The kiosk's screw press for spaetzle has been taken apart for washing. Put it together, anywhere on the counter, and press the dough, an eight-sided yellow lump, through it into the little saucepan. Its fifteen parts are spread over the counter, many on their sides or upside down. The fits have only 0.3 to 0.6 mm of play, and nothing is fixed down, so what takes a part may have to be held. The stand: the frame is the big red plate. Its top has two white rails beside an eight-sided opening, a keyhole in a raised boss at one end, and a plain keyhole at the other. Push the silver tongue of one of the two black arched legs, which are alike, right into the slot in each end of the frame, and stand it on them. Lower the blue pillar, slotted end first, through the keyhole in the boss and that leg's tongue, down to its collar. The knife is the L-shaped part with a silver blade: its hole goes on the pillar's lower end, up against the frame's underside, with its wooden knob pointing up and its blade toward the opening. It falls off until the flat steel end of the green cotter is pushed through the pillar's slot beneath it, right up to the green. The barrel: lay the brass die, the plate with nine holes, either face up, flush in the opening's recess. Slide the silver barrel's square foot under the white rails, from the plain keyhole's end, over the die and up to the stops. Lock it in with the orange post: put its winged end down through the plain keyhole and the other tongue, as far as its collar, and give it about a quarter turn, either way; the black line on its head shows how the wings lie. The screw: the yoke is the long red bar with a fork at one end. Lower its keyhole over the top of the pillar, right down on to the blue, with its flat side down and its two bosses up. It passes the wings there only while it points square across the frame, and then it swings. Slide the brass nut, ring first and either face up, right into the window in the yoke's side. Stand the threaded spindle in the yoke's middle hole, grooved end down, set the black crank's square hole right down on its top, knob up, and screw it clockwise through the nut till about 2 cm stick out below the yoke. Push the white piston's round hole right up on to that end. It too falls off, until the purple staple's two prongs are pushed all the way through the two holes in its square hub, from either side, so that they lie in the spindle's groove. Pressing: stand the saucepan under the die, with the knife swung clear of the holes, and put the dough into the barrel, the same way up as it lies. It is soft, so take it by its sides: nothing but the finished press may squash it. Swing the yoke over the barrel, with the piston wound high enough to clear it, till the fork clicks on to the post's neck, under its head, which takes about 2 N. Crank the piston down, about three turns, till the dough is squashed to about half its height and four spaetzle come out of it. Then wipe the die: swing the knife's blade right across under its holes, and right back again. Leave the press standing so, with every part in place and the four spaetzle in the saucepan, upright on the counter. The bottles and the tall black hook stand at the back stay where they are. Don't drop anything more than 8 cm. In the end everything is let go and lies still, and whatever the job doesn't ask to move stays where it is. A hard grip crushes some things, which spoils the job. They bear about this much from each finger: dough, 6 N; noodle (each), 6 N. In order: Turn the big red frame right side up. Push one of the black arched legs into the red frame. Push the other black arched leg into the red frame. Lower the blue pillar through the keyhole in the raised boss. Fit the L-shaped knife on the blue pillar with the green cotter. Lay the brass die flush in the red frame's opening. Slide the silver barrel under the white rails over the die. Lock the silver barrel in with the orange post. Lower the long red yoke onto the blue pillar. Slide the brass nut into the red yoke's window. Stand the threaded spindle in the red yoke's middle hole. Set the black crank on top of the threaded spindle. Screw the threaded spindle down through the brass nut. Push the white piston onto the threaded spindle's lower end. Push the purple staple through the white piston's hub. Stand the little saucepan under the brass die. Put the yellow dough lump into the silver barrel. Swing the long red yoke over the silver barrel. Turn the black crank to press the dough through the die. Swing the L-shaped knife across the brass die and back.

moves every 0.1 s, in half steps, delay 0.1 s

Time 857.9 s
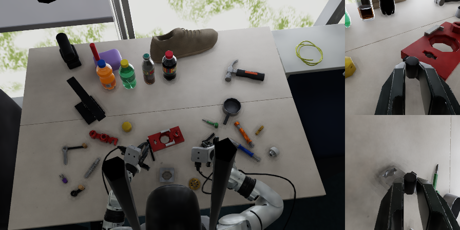C563 R527754346472573563507437577013e571719285 L473745344543526587590497457013e449739260

hold
hold
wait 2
R498488500500500502490
R498474500498498504490
